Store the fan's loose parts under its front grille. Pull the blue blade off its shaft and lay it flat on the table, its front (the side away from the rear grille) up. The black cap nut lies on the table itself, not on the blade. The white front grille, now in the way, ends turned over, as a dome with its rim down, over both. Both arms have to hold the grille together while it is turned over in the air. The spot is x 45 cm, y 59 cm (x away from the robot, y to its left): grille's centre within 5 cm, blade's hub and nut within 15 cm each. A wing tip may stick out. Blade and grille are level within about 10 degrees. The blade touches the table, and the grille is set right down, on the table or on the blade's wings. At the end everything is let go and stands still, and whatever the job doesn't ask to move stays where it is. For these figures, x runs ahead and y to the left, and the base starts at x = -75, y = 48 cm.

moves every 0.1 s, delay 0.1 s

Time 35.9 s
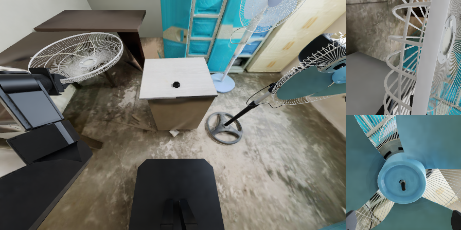C561 R674563310499488599560420491083e639547197 L378580343500561579500421561015e406589252

hold
R500499503501501501500
R500499507502502503500
R499501515503502507500
R498503520504502510500
R499502522504503509500
R499502522504503509500
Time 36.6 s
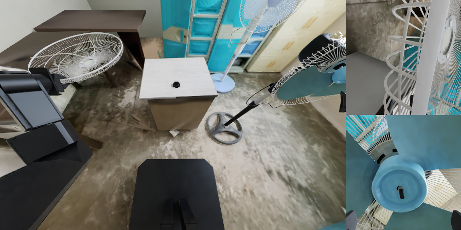C561 R674563317505483598567427484083e639551202 L378580343500561579500421561015e406589252

R499501520503501506500
R500499519501500503500
R502498516
R501496514
R501495511
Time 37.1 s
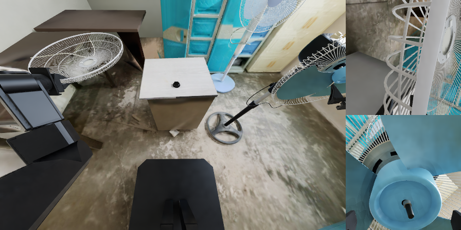C561 R674564326508481598571432480083e639555209 L378580343500561579500421561015e406589252

R501494509
R501494508
R500495507
R500496505
R500496504
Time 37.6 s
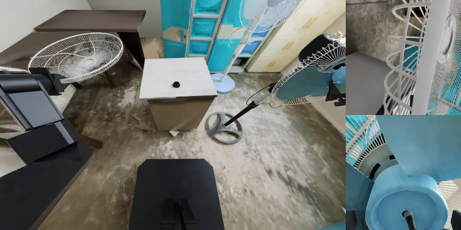C561 R675563328509480598571433480083e639555212 L378580343500561579500421561015e406589252

R500496503
R500495502
R500495501
R500495501
R499496501500500499460
